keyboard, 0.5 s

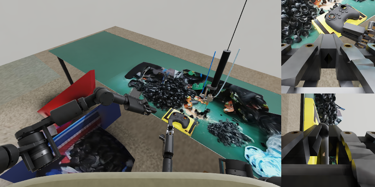R 177 703 460, 21 -1 98, -1 -100 0, 11. L 72 625 494, 75 63 21, 27 0 -96, 0. Base. Camera 723, 0 70 71, 100 0 0

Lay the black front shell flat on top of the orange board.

R> a2 r1 x11
